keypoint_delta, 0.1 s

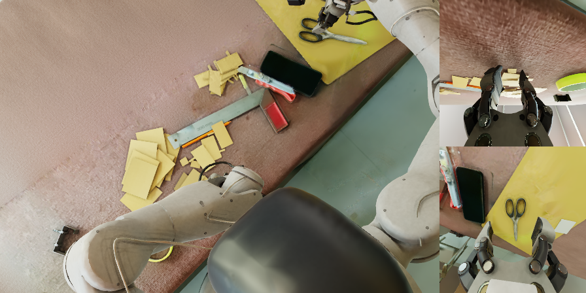R 256 1066 552, -25 96 7, 25 0 97, 85. L -17 1153 106, -22 97 11, -48 -1 -88, 32. Camera 1173, 0 98 19, 100 0 0

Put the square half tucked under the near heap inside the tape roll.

R500500500499500496501500504 L500508499500499496504499504
